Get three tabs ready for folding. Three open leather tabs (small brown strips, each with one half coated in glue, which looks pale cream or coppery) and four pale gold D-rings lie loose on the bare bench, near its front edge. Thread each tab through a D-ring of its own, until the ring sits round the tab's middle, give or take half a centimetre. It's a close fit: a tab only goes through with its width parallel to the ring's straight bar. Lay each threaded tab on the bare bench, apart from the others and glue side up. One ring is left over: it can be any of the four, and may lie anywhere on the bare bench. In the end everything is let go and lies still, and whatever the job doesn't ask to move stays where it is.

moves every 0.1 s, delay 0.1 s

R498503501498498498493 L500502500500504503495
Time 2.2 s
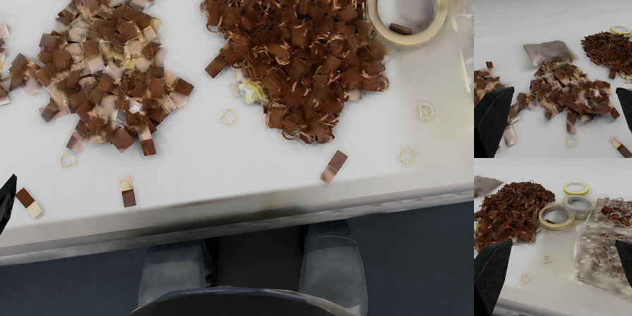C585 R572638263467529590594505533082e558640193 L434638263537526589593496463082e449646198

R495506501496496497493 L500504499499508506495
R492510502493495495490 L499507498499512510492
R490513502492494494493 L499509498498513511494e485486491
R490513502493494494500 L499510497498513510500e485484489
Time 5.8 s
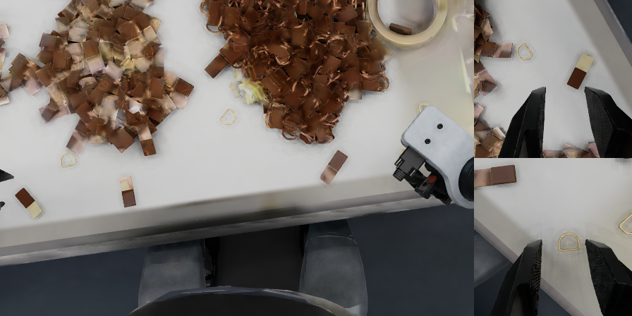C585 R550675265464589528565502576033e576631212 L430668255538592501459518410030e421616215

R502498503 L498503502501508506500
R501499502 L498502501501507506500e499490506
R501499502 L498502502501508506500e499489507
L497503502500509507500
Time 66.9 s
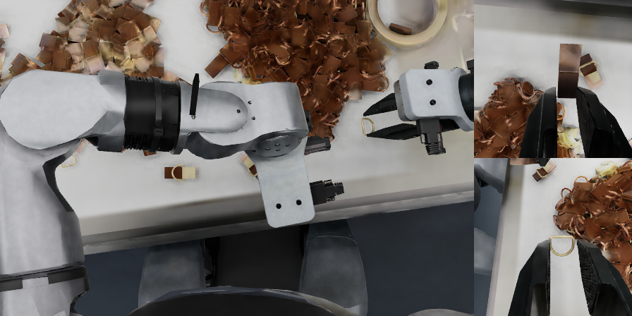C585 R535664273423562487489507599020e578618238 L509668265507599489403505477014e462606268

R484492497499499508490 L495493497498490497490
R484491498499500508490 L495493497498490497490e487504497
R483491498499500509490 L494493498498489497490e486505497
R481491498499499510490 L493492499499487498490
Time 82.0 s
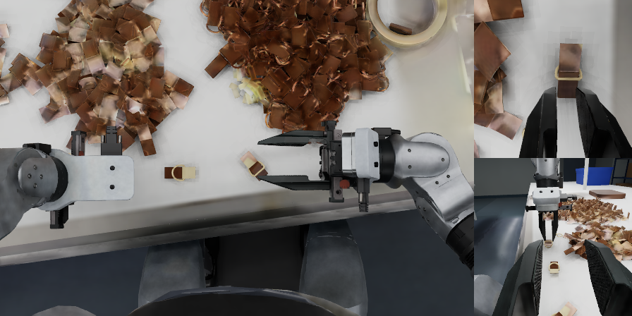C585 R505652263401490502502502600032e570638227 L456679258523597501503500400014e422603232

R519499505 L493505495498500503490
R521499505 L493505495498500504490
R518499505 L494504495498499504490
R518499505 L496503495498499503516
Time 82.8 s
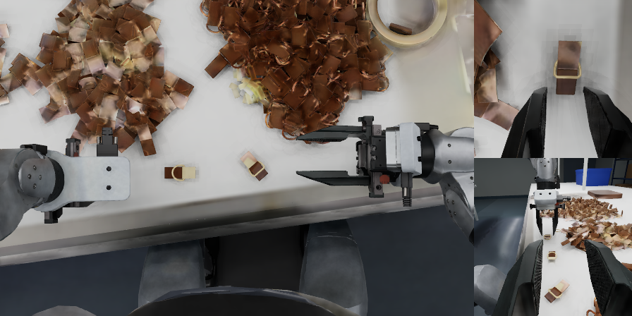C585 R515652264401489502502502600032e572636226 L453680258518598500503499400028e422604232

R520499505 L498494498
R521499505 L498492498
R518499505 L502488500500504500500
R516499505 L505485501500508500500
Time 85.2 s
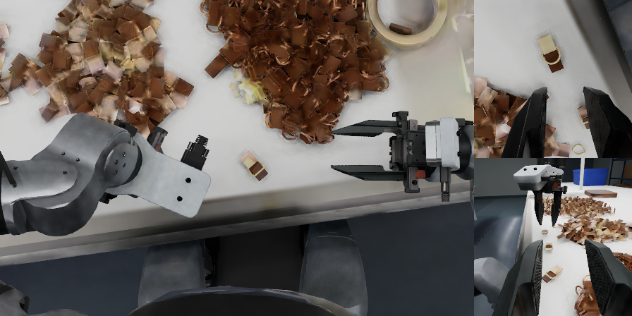C585 R524652265401489503503502600032e574633228 L475668260513599494460499409028e430608249

Re503495504 L512499506502505501500
L516498507502507501500
L515498507502506501500
L514499506502506502500
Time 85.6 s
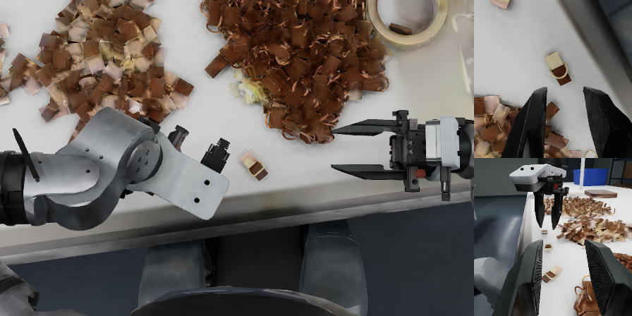C585 R524652265401489503503502600032e574632229 L479668261511599493452499412028e433611253

L510499505502504501500
L510499505502505501500
L512500506502506501500
L516500506502507501500
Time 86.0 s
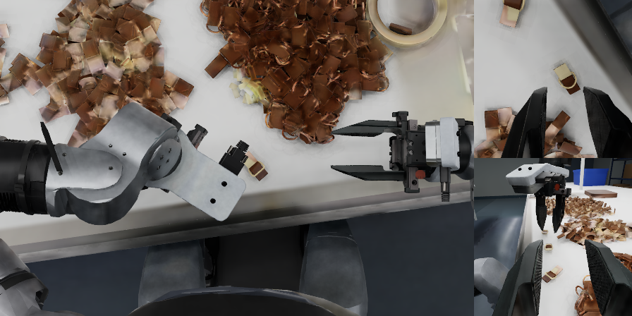C585 R524652265401489503503502600032e574632229 L484668261510599493445499416028e438612258

L516500506502507501500
L516500506502507501500
L512499506502505501500
L511500506502505501500
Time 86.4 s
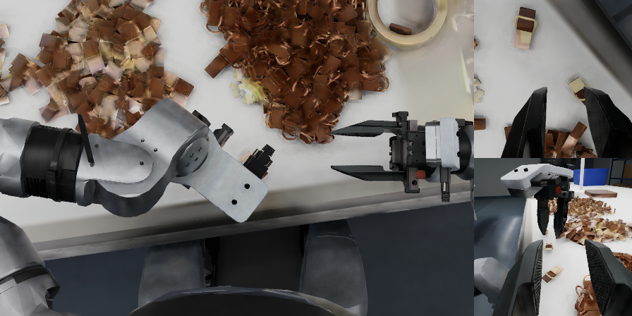C585 R524652265401489503503502600032e574632229 L489669262508599492439499421028e443612261

L511500506502505500500
L512501506502505500500
Re502496504 L511500506502505500500
Re502496504 L510500505502505500500
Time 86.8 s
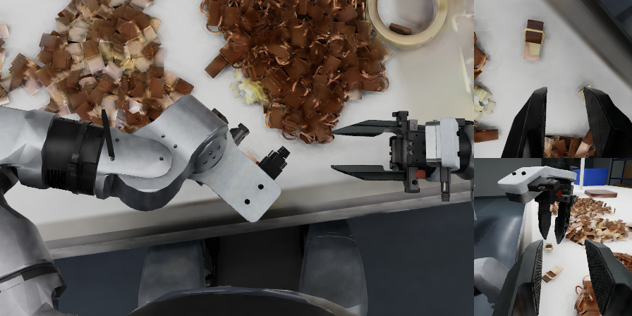C585 R524652265401489503503502600032e574632229 L492669263507599492434498425028e447613263

L509500505502504500500
L509500505502504500500
L509499506502503500500
L508498506502503500500
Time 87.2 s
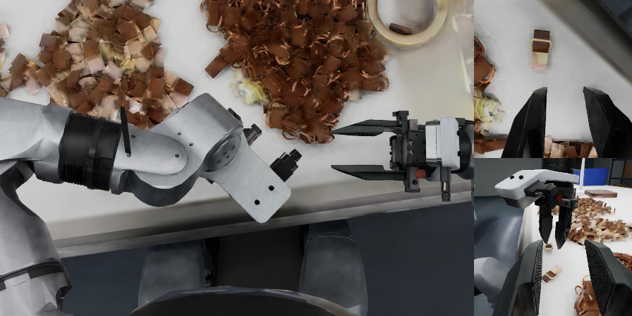C585 R524652265401489503503502600032e575631230 L495670263506600492431498428028e450613264

L507498505502503500500
L506498504502503500500
L506500504502503500500
L506501505502503499500
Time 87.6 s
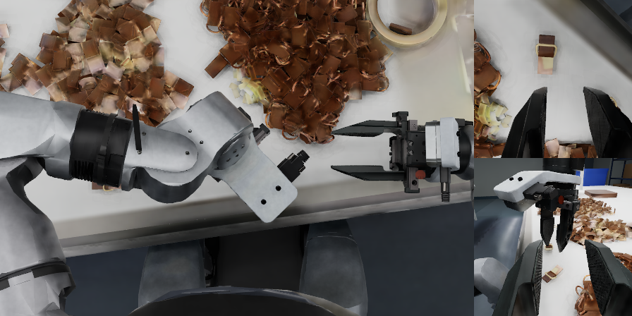C585 R524652265401489503503502600032e575631230 L497671263505600492428498430028e452613265

L507501505502503499500
L507501505502503499500
L507502504502503500500
L506502504502503500500
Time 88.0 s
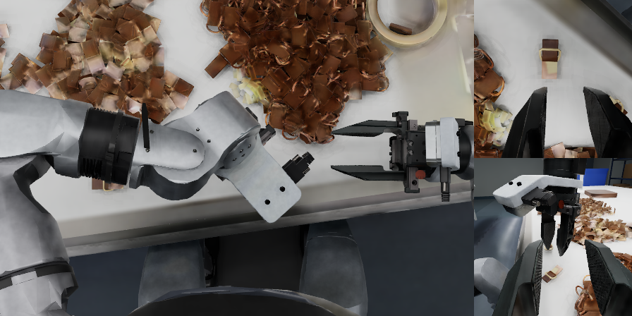C585 R524652265401489503503502600032e575631230 L498672264504600492426498433028e453614265

L506502504502503500500
L506500505
L505499504
Re501497503 L503498504
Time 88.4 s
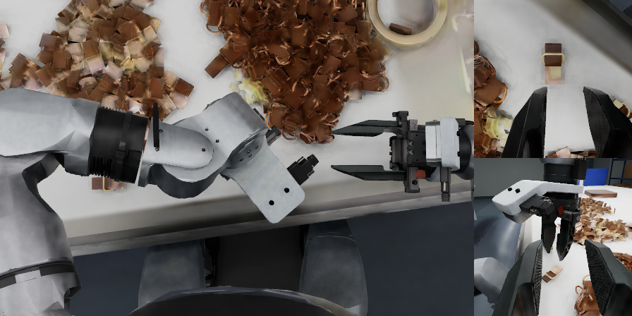C585 R524652265401489503503502600032e575631230 L499673264503600492424497435028e455614266

Re501497504 L503498504
L503497504
L503497504
L503498503
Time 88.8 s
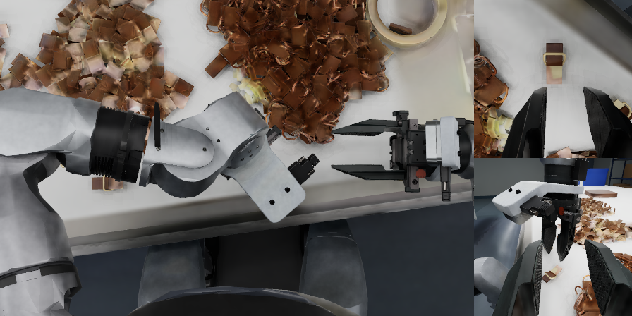C585 R524652265401489503503502600032e575631231 L499673264503600492424497435028e455614266

L502498502
L502499502
hold
hold
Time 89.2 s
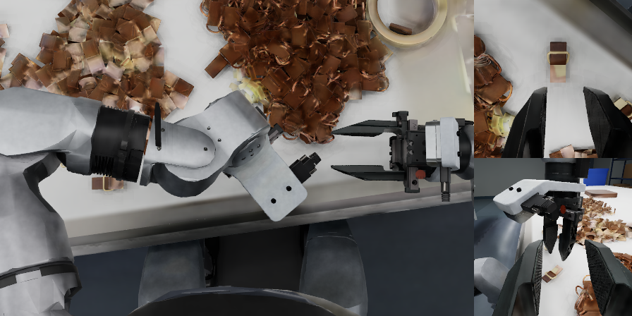C585 R524652265401489503503502600032e575631231 L500673265504600493424498435028e455614266

hold
hold
L502504501499500499500
L503509502
L503513501498500499500
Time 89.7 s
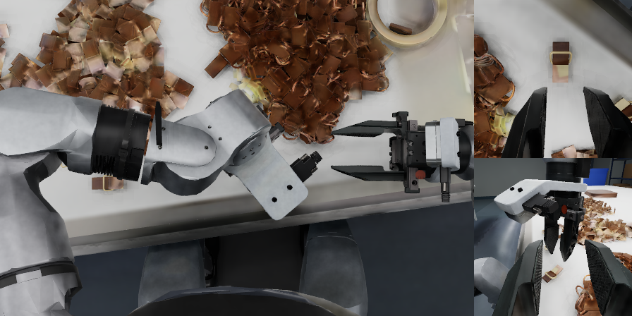C585 R524652265401489503503502600032e575631231 L500673265505600493424499435028e456614266

L501515500498500499500
L499513499
L499510499
L499507498
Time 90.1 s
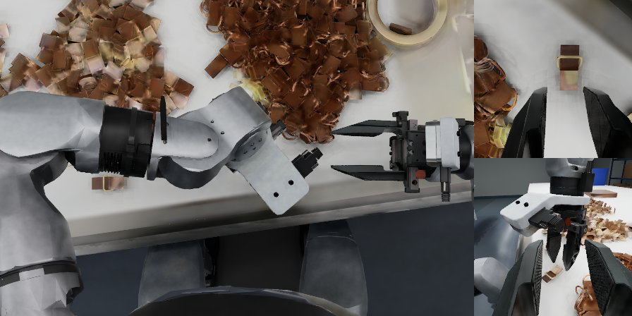C585 R524652265401489503503502600032e575631231 L501677266506600493424500435028e456617265

L498504498
L498503497499500501472
L498503497498500501472
L498502497499500501485
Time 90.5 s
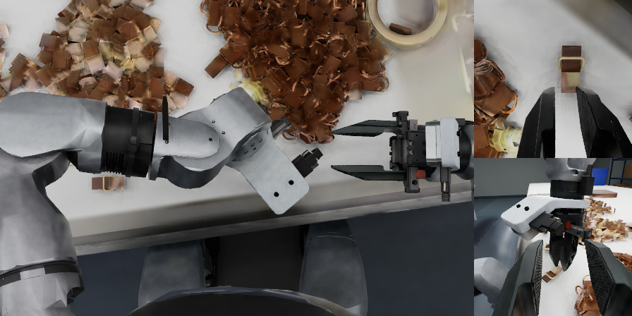C585 R524652265401489503503502600032e575631231 L501678266506600493424500435000e456617265

L498502497
L498502497
L499501498
L499498499
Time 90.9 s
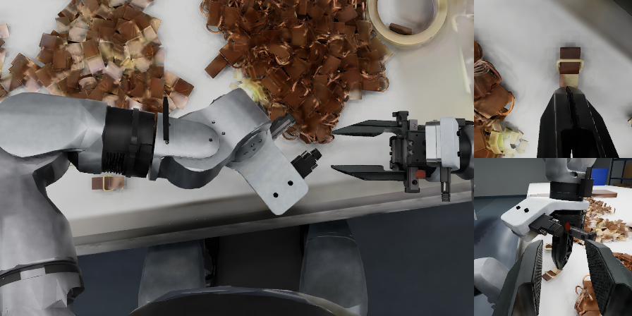C585 R524652265401489503503502600032e575631231 L501678266506600492424499435000e456617265

L500495499
L499490499498496497500
L498485501498491495500
R498499500500499499500 L496483500497487493500
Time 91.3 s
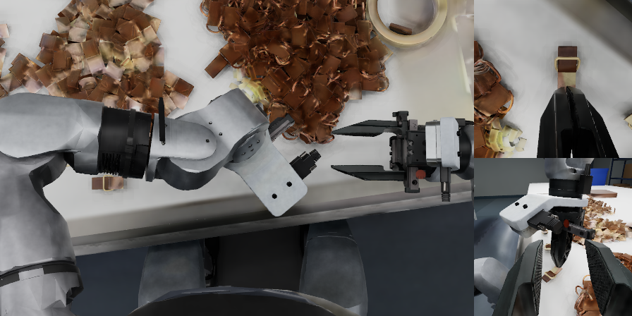C585 R524652265401489503503502600032e575630231 L501677266507599492426500433000e455617265

R495498500500498498500 L495484498496486492500
R494499499500497498500 L496487499496488493500
R490502497499495497500 L496487499497488493500
R486504498499495496500 L495487499497486493500
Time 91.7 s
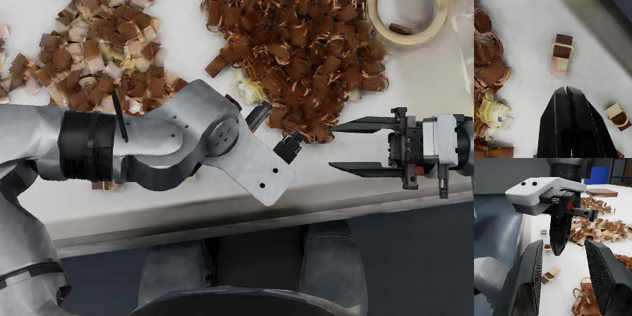C585 R523651266400491502502501600032e575630232 L498672266516598490437502422000e448616263

R486503498499495497500 L494489500497487494500
R485505497499495497500 L495489500497489493500
R484505498499495497500 L494490500497489493500
R482506498499494496500 L492490500497488493500
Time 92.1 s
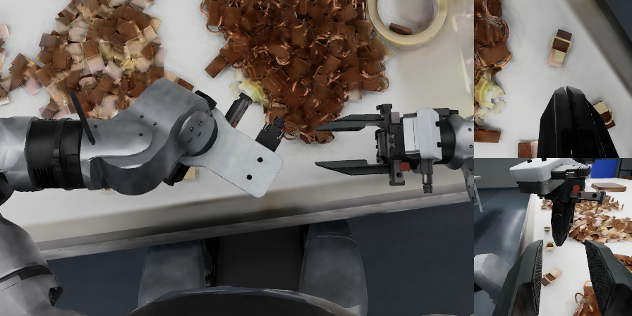C585 R519652266400495497497501600032e575629234 L495669266525596490451503413000e442617259

R487504498499496497500 L496492500498492495500
R487505497499496498500 L495493500498492495500
R485505497499495497500 L494493500498490494500
R482505498500495497500 L491492500497488494500
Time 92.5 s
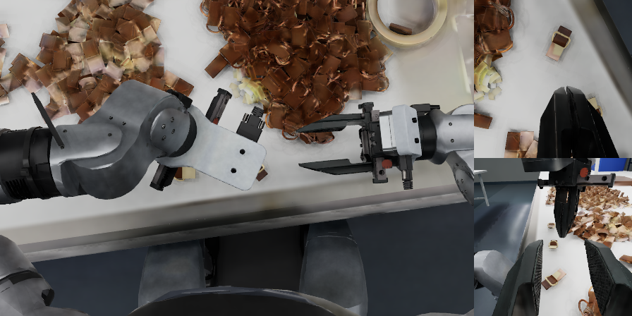C585 R514654266400499492492502600032e573630236 L492666265533594491464503407000e437617255

R487504498500496497500 L495493500498492495500
R487504498499496498500 L495493501498492495500
R485505498499495497500 L493493500498490494500
R483505498499495497500 L491493500497489494500
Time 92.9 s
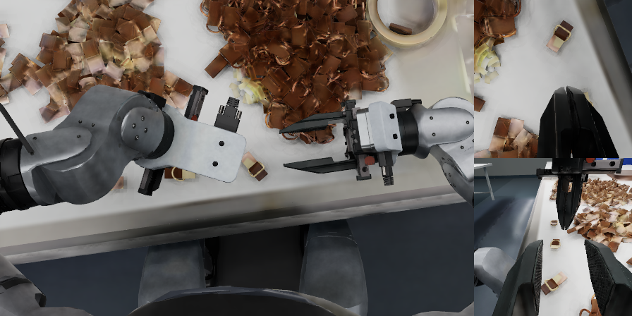C585 R510655266401503489489503599032e572630238 L490665266538592492474503404000e433617251

R487504498500496497500 L495493500498492495500
R488504498500496498500 L496493501499493495500e493503489
R487503498500496498500 L495494500499492495500e492503487
R487503499500496498500 L493495501499492495500
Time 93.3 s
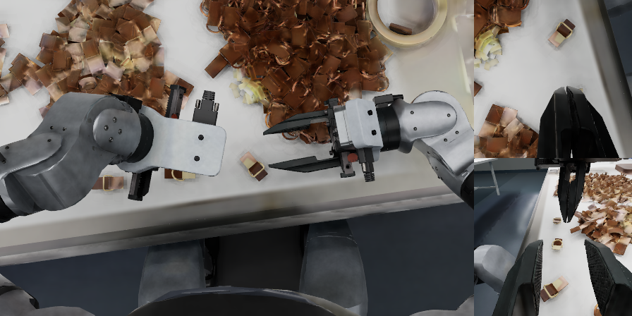C585 R506657266401506485485503599032e570631240 L487663265544589494485501401000e429617246

R489504499499497498500 L493494502499492496500
R489503498500497498500 L495495501499493496500
R490503499500497498500 L498496501499495497500
R490502499500497498500 L500497500499497497500
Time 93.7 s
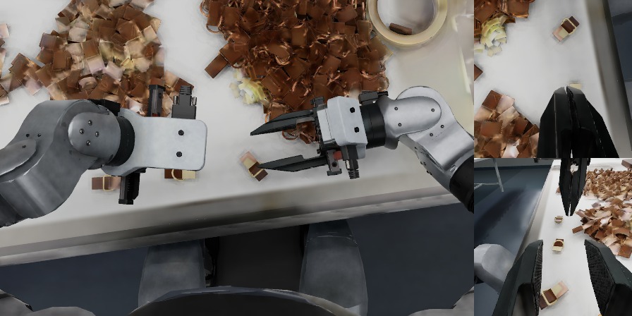C585 R503658266402509482482504598032e569632242 L485662266548588498494500400000e427617242

R490501498500497499500 L500498500499498498500
R492501498 L500499499499497498500
R492501498500497499500 L499500500499497499500
R491500499500497499500 L499500500499497499500
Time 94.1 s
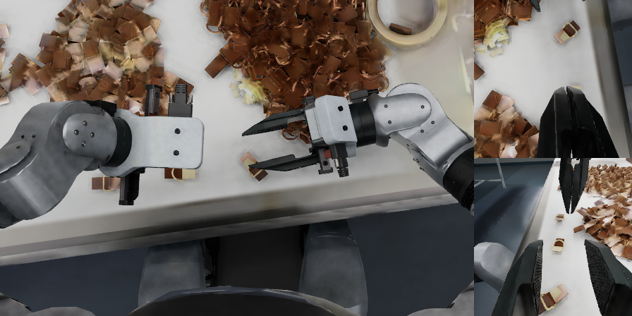C585 R501659266403510480481505598032e568632243 L485661266551586498497500400000e426617241

R491500499500497499500 L499500500499497499500
R492501499 L498500499499497499500
R493501499500497499500
R493501499
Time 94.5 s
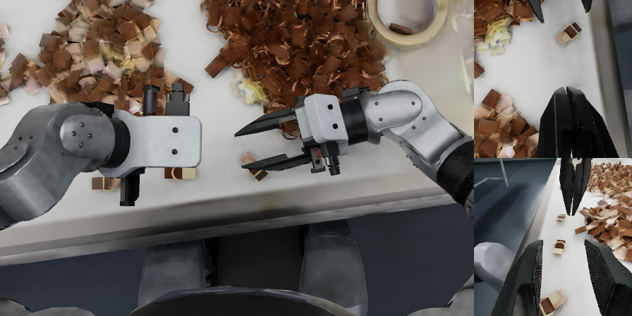C585 R499659266403512478479505598032e567632245 L485661266552586499500500400000e426617240

R492501499
R492500499500498499500
R492500499500497499500
R493500499
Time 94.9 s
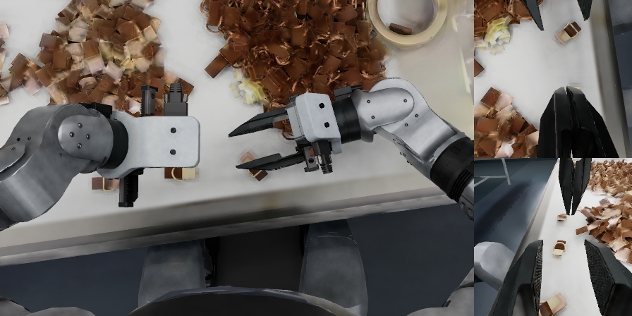C585 R497660266404513477477506597032e565632246 L485661266552586499500499400000e426617240

R495499498
R497499499
R497499499
R497499499
R497498499
R498499499
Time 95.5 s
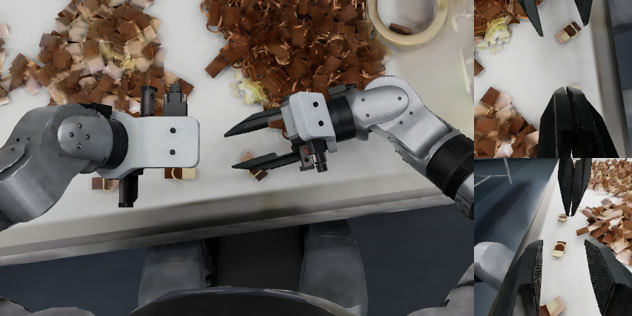C585 R496660266404513476476506597032e565632246 L485661266552586499500499400000e426617240

R498499499
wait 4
R506498500501501500500
R512497500501502501500
R516496500501503501500
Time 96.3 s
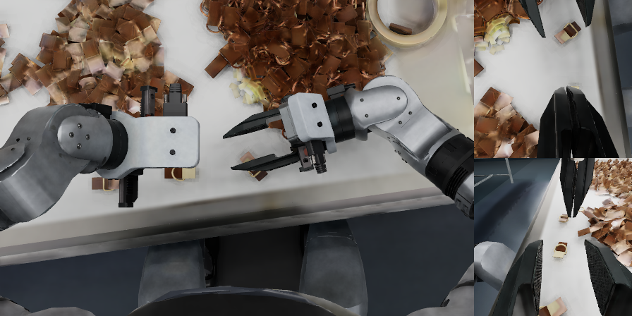C585 R497660265404514475476505597032e565632246 L485661266552586499500499400000e426617240

R517496500500504502500
R517495500500504503500 L501500500500500500514
R517496500500505503500 L502501500500500500507
R517496500500505503500 L503501500
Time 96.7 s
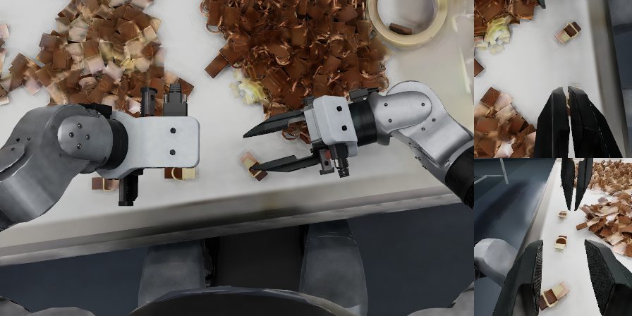C585 R502659265403513479480504598032e569631243 L485661266552586500500499400005e426617240

R517495500500505503500 L504501500
R517495501500505503500 L503501500
R518495501500505502500 L504502500500501501505
R518496500500505502500 L505503500501503502505
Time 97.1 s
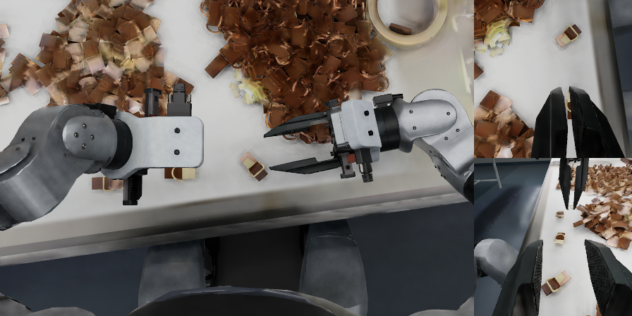C585 R508658265402510484484504599032e571630240 L486662266552585499500499400005e426618241

R518496500501505502500 L506503501502505503500
R518496500501505503500 L505504501502505504500
R519496501501505502500 L505504500501505504500
R519497501500506502500 L505505500502506506505
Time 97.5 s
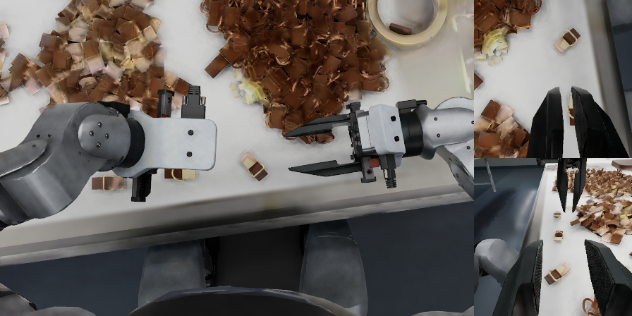C585 R513656265401508488489503599032e574628237 L488662266550587498495500400008e428618244

R520497501500507502500 L505505501503508507505
R520498501500507502500 L505505501504509508500
R519498502500507502500 L505506500503509507500
R518498502500507502500 L507508500504512510505
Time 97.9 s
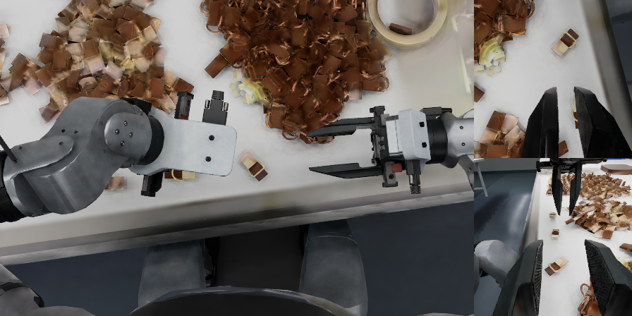C585 R519655265400505495495502600032e576627234 L491663266544590496485503401013e432619249

R519498501500507502500 L510509500505516512505
R514499501501505501500 L510511502507518514507
R508500501 L508513502506517514505
R505501501 L507513502507517514507
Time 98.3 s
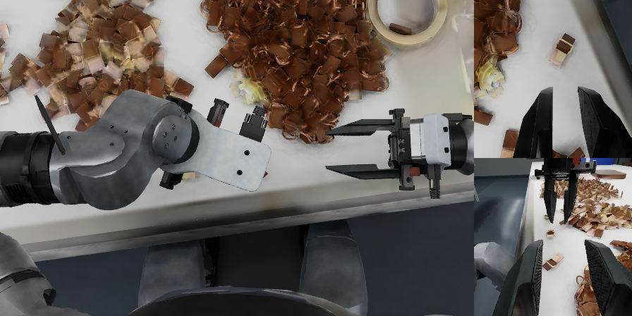C585 R523654265400502500500501600032e577627232 L495666265531595494464506407020e440617257

R504502500 L507512503507517514505
R504502500 L504509503505511510500
R504502500 L503509504505510509500
R503501500 L504508504505511509500
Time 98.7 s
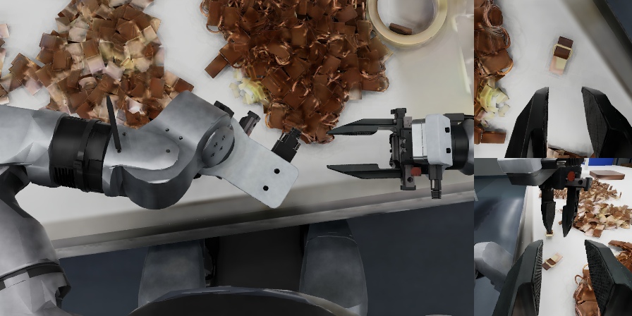C585 R523654265400502501501501600032e577627232 L498669265517598494447504415025e449615263

R502501500 L507507505506512508500
L504508505506511508500
L503508505505510508500
L503507505505510507500
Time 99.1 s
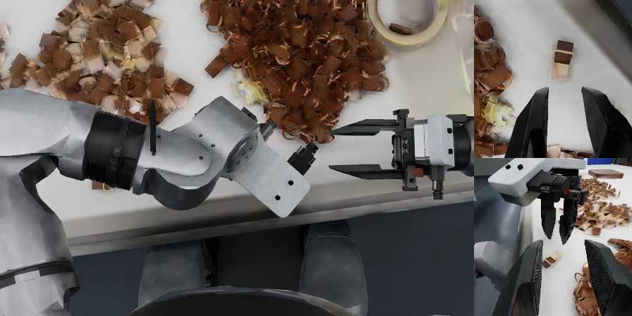C585 R524654265400503501501501600032e577627232 L500672265507600497435502424025e455614266

L503506506505509506500
L502505506505508506500
L501505505505507505500
L500505505504506504500
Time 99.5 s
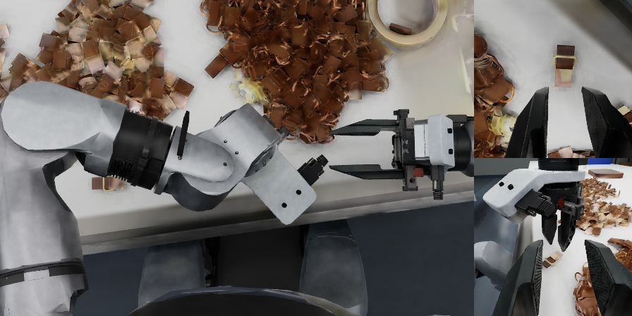C585 R524654265400503501501501600032e577627232 L501675265500600499427500431025e460613267

L501503505504504503500
L502502505503503502500
L501503505503501501500
L501504506
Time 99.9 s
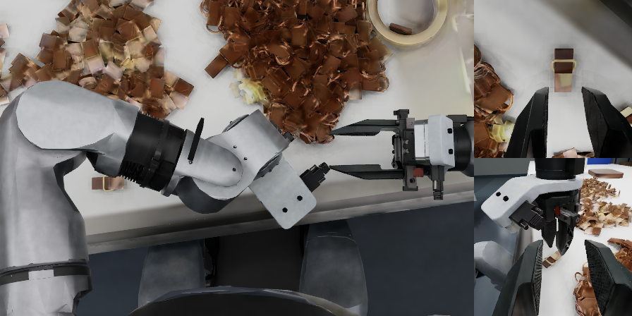C585 R524654265400503501501501600032e577627232 L501677265497600501424498435025e462614267

L501505505
L501505504
L501504504
L502504503
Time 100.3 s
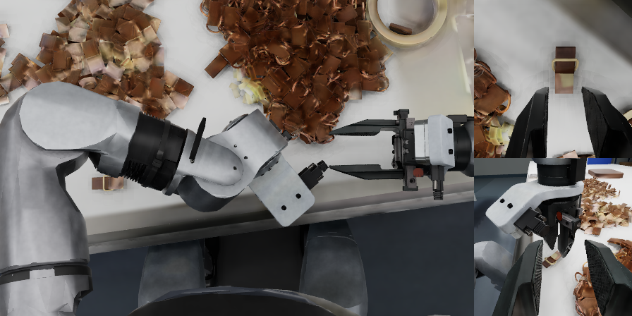C585 R524654265400503501501501600032e577627232 L501678265496600501425498434025e462614267

L502505503
L502504503
L501502504
L501501504
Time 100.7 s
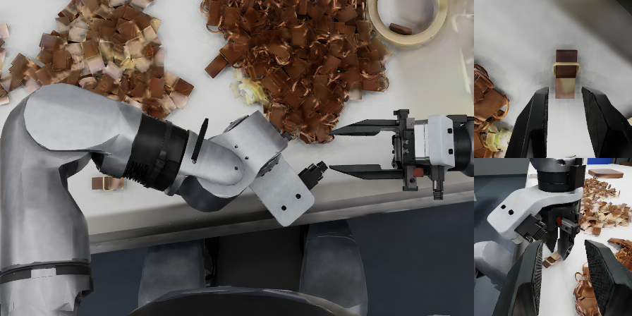C585 R524654265400503501501501600032e577627232 L501680265496600501424498434025e463615267

L501500503
L501500503
L501500503
L501500503
